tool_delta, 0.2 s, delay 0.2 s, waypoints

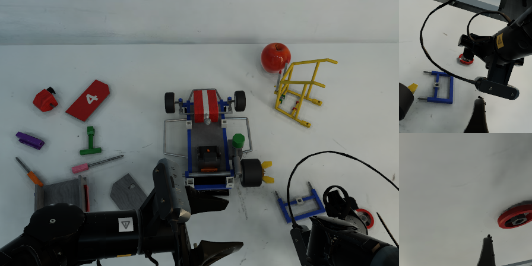R 299 629 180, 55 77 32, -26 -21 94, 59. L 38 468 137, 93 33 16, 24 -21 -95, 61. Camera 684, 0 85 53, 100 0 0

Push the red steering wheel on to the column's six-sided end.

R491506511487493464501 L512505496490507497499
